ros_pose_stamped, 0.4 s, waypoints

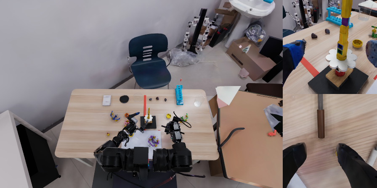R 276 -195 40, 15 -7 -99, -35 -94 1, 34. L 346 21 157, 73 -69 -1, -69 -73 -2, 80. Camera -139 9 1249, 53 2 -85, 1 -100 -2
right_pose: {position: {x: 0.2764, y: -0.1954, z: 0.0397}, orientation: {x: 0.981, y: -0.177, z: 0.081, w: 0.022}}
right_gripper: {position: 0.0344}
left_pose: {position: {x: 0.3462, y: 0.0208, z: 0.1571}, orientation: {x: 0.659, y: -0.270, z: 0.656, w: 0.251}}
left_gripper: {position: 0.0797}

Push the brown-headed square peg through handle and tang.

right_pose: {position: {x: 0.2830, y: -0.1967, z: 0.0128}, orientation: {x: 0.980, y: -0.178, z: 0.086, w: 0.019}}
right_gripper: {position: 0.0337}
left_pose: {position: {x: 0.3461, y: 0.0208, z: 0.1569}, orientation: {x: 0.659, y: -0.271, z: 0.655, w: 0.251}}
left_gripper: {position: 0.0801}
